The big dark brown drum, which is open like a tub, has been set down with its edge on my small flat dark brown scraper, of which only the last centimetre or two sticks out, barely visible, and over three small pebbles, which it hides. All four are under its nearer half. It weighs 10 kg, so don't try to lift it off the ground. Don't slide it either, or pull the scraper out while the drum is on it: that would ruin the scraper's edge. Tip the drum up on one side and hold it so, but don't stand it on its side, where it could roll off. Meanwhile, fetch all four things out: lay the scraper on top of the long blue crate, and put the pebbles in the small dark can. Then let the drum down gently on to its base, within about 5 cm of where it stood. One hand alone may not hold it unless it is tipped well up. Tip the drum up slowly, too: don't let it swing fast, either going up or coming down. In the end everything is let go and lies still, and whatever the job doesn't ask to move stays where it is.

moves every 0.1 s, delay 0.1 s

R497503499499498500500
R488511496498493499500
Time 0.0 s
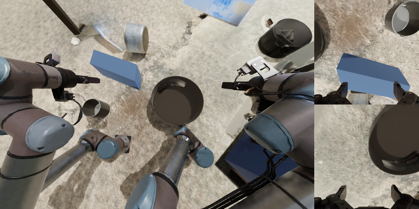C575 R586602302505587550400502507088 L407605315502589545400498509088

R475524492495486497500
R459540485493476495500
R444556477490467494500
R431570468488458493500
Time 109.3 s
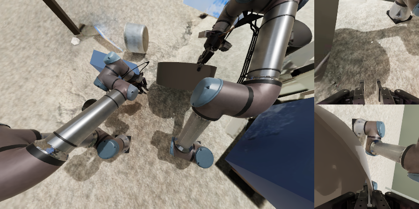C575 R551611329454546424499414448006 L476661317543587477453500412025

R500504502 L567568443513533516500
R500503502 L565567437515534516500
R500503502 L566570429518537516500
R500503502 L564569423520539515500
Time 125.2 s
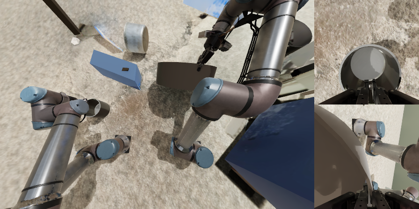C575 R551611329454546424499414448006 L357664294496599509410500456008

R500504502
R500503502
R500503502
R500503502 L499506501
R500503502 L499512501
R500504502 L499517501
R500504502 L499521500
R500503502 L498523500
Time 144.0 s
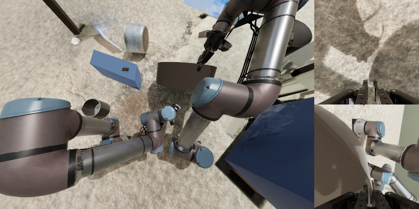C575 R551611329454546424499414448006 L520692273514599504472500596013

R500504502 L468493544500487500490
R500504502 L452489562500481500490
R500504502 L434486576500475500490
R500503502 L415484587501470499490
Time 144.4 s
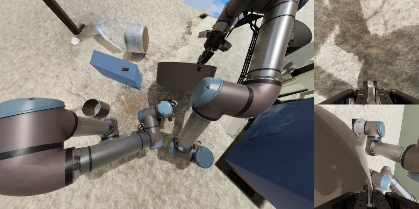C575 R551611329454546424499414448006 L515690282513599505463500593013

R500503502 L396481593501466499490
R500503502 L414485572501473499490
R500503502 L400484571501470499490
R500503502 L384483568501467499490
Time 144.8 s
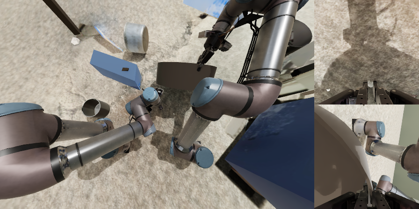C575 R551611329454546424499414448006 L492685304513599509439500579013

R500504502 L405487552500473500490
R500504502 L385485551500468500490
R500504502 L368483545501464500490
R500503502 L391486533501471500490
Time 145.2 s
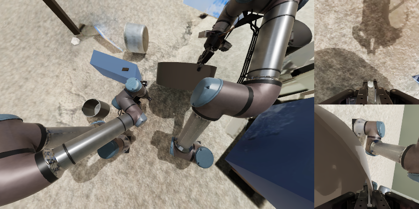C575 R551611329454546424499414448006 L466681319510599513421500561013

R500503502 L373484527501467500490
R500503502 L360483517501463500490
R500503502 L386487510501470500490
R500503502 L372486500501466500490
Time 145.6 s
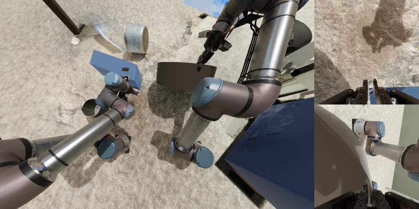C575 R551611329454546424499414448006 L435677326506598516407500536013

R500504502 L364485487501464500490
R500504502 L391488486501471500490
R500503502 L383487475501469500490
R500504502 L382487464501467500490
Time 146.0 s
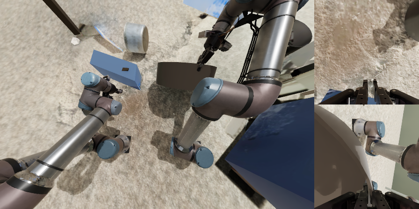C575 R551611329454546424499414448006 L407674324502598518401500511013

R500503502 L377487453501465500490
R500503502 L403490459501472500490
R500503502 L408490453501472500490
R500504502 L416491450500473500490
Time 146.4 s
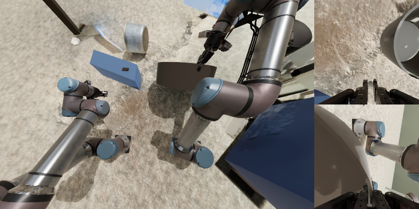C575 R551611329454546424499414448006 L380671315497598520401500485013

R500504502 L421491446500474500490
R500503502 L429492447500475500490
R500503502 L442494452500479500490
R500503502 L458496463500484500490
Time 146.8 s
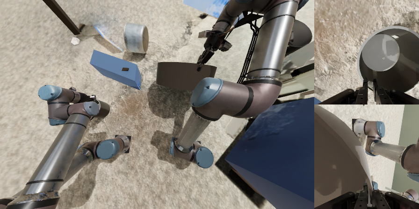C575 R551611329454546424499414448006 L362668303493598519407500464013

R500504502 L474498474500490500490
R500503502 L485499484500494500490
R500504502 L493500491
R500504502 L496501495
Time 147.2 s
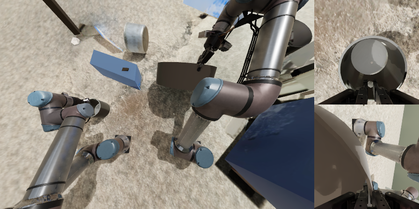C575 R551611329454546424499414448006 L356667298491598519410500457013

R500503502 L498501497
R500503502 L499501498
R500503502 L500501498
R500503502
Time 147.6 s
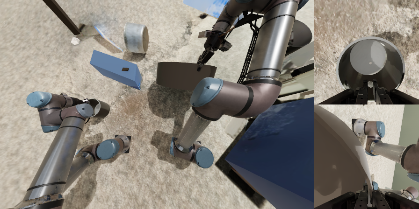C575 R551611329454546424499414448006 L355667297491598518410500456013

R500504502
R500504502
R500504502
R500503502
R500503502
R500503502 L500506501
R500503502 L500512500
R500503502 L499518500
R500504502 L499522500
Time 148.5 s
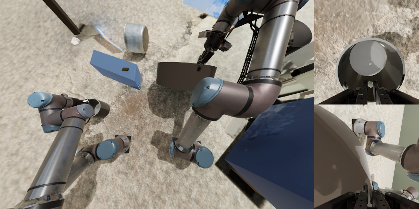C575 R551611329454546424499414448006 L355669297491598518410500456013

R500504502 L499524500
R499504502 L499525500
R500503502 L499525500
R500503502 L499520500
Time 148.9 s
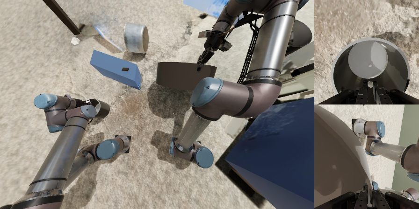C575 R551611329454546424499414448006 L355674297491598518410500456013

R500503502 L499520500
R500503502 L500521500
R500503502 L500522500
R500504502 L500524500
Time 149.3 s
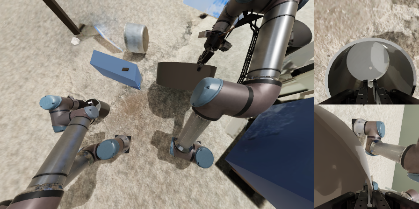C575 R551611329454546424499414448006 L355680296491598518410500456013

R500504502 L500525500
R500504502 L500525500
R500503502 L500525500
R500503502 L500520500
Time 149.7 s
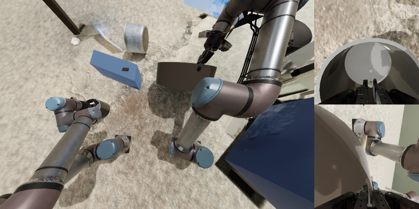C575 R551611329454546424499414448006 L355685296491598518410500456013

R500503502 L500520500
R500503502 L500521500
R500503502 L500522500
R500504502 L500524500
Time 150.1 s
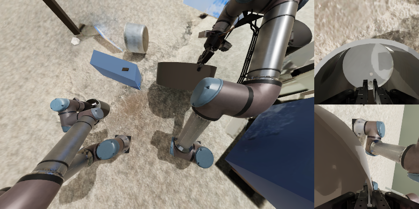C575 R551611329454546424499414448006 L355690296491598518410500456013

R500504502 L500525500
R500504502 L500525500
R500503502 L500525500
R500503502 L500520500
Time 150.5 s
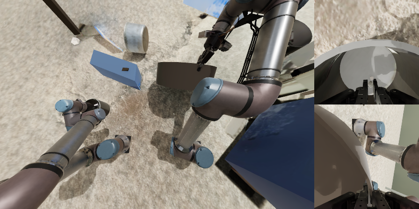C575 R551611329454546424499414448006 L355696296491598518410500456013

R500503502 L499514500500500500514
R500503502 L499509500500500500514
R499503502 L499505500500500500514
R500504502 L500503500500500500514
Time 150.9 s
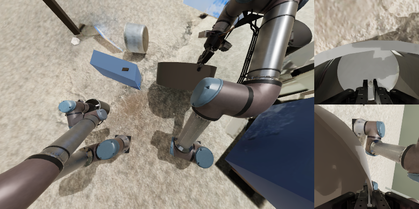C575 R551611329454546424499414448006 L355700296491598518410500456020

R500504502 L500501500500500500506
R500504502
R500503502
R500503502
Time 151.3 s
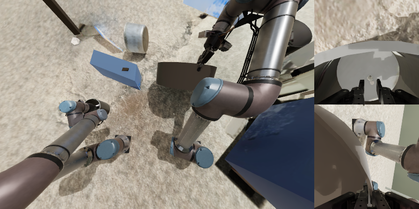C575 R551611329454546424499414448006 L355700296491598518410500456026

R500503502
R500504502
R500504502
R500504502
R500504502 L500483500
R500503502 L500466500
R500503502 L500443501
R500503502 L500426501
R499503502 L504419500500501500500
R499503502 L509416498500502500500
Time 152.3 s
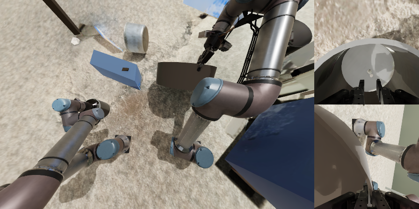C575 R551611329454546424499414448006 L355689296491598518410500456026

R500504502 L515433497500503500500
R500504502 L519451496499504500500
R500504502 L522468496499505500500
R500503502 L523480496499505500500
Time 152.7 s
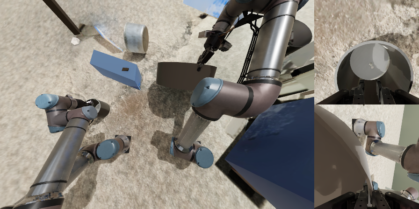C575 R551611329454546424499414448006 L359671296492598518409500458026

R500503502 L523486496499505500500
R500503502 L523489496499505500500
R500504502 L523490496499505500500
R500503502 L519493497499504500500
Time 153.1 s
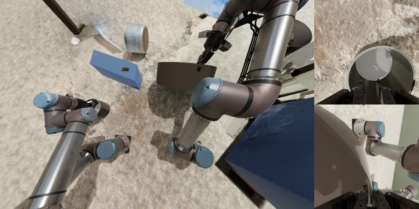C575 R551611329454546424499414448006 L364668295493598517408500462026

R500503502 L519494496499504500500
R500503502 L520495496499504500500
R499504502 L521495496499504499500
R500504502 L523494496499504499500
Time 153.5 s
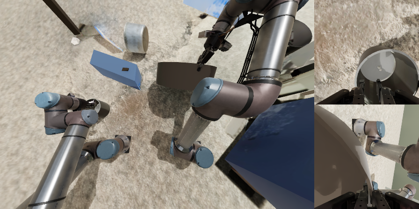C575 R551611329454546424499414448006 L368667294493598517406499465026

R500504502 L524494495499504499500
R500503502 L524494495499505500500
R500503502 L525494495499505500500
R500503502 L522495495499505500500
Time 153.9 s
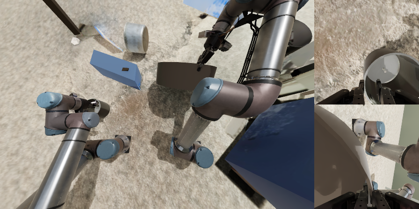C575 R551611329454546424499414448006 L375665293494599516405500469026

R500503502 L522495496499505500500
R499504502 L522495496498504500500
R500503502 L523495496498504500500
R500503502 L523495495498505500500
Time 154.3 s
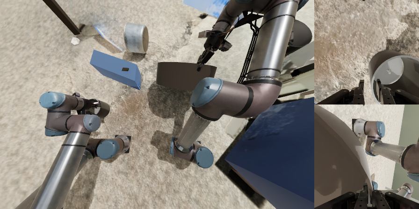C575 R551611329454546424499414448006 L380664292495599515404499473026

R500503502 L524494496499505500500
R500503502 L524493496499505500500
R500504502 L524493496499505500500
R500504502 L522494496499504500500
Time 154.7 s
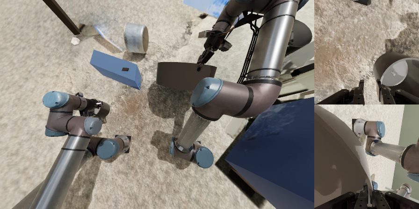C575 R551611329454546424499414448006 L385663291496599514403499476026

R500504502 L522493496499504499500
R500503502 L522493497499504499500
R500503502 L523493497499505499500
R499503502 L524493496499505500500
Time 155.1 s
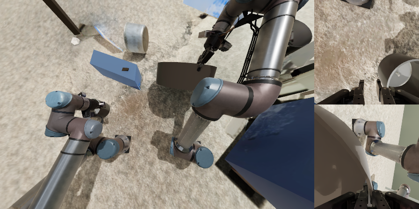C575 R551611329454546424499414448006 L391662291496599513402499480026

R500503502 L524493496499505500500
R500503502 L524493496499505500500
R500504502 L524493496499505500500
R500504502 L522494496499504500500
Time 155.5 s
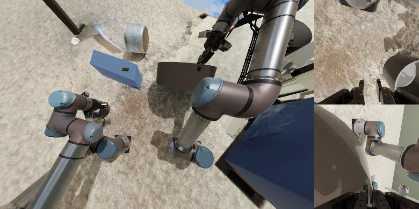C575 R551611329454546424499414448006 L396661290497599512401499484026

R500504502 L522494496499504500500
R500503502 L522494496499505500500
R500503502 L523493496499505499500
R500503502 L524493497499505499500
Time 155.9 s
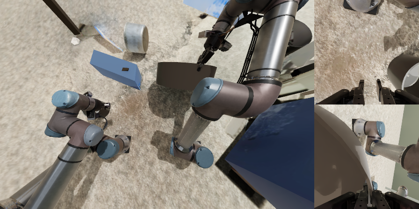C575 R551611329454546424499414448006 L402659289498599511401499488026

R500503502 L524493496499505499500
R500504502 L524493496499505499500
R499504502 L524493496499505500500
R499503502 L522493496499504500500
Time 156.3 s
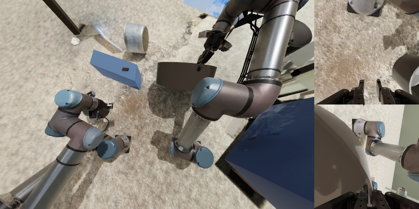C575 R551611329454546424499414448006 L408658288499599510400499492026

R500503502 L522493496499504500500
R500503502 L523493496499504500500
R500503502 L523493496499505500500
R500504502 L524493496499505500500
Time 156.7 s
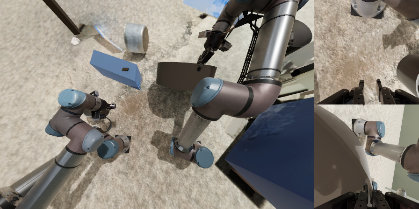C575 R551611329454546424499414448006 L412657287499600510400499495026

R500504502 L524493496499505499500
R500504502 L523494496499505499500
R500503502 L522494497499504499500
R500503502 L520494497499504500500
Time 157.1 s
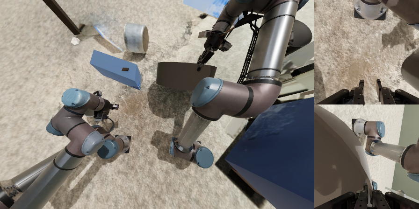C575 R551611329454546424499414448006 L418655286499600509400499500026

R500503502 L517495497499503500500
R499503502 L515495497499503500500
R499504502 L514496497
R500504502 L513496498499503500500
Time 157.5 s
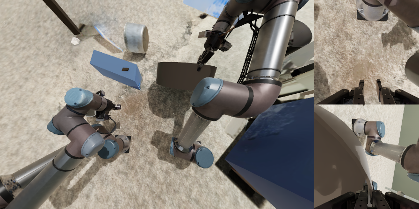C575 R551611329454546424499414448006 L422654285500600508400500502026

R500504502 L512497498
R500504502 L512497498
R500503502 L511497498500502500500
R500503502 L510497498
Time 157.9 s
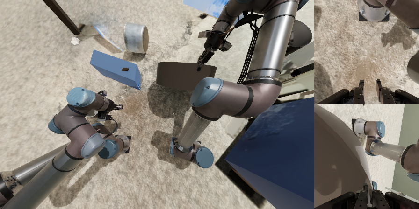C575 R551611329454546424499414448006 L425654285500600507400500505026

R500503502 L509497499500502500500
R500503502 L507497499
R500504502 L506497499
R500503502 L506498499500501500500
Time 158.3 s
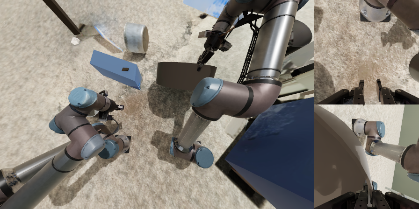C575 R551611329454546424499414448006 L427653285500600507400500506026

R499504502 L505498499
R500503502 L505498499499501500500
R500503502 L505498499
R500503502 L505498499
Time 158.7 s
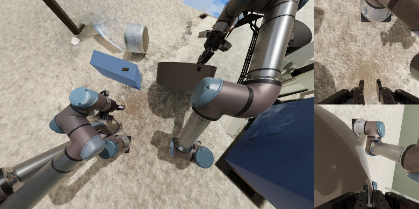C575 R551611329454546424499414448006 L428653284500600507400500507026

R500504502 L505498499500501499500
R500504502 L504498499
R500503502 L504498499500501499500
R500503502 L504498500
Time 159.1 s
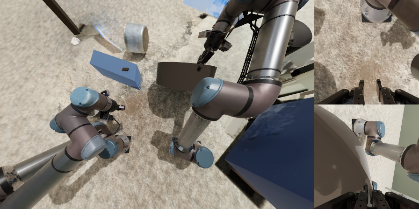C575 R551611329454546424499414448006 L430653284500600507400500507026

R500503502 L505498500
R500503502 L505498500500501500500
R499503502 L505498500
R500503502 L504499500
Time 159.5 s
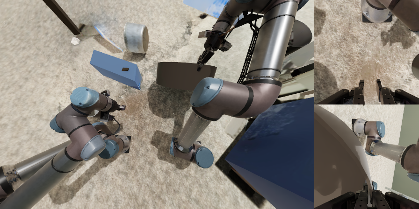C575 R551611329454546424499414448006 L430652284501600507400500508026

R499504502 L502499500
R500504502
R500504502
R500503502
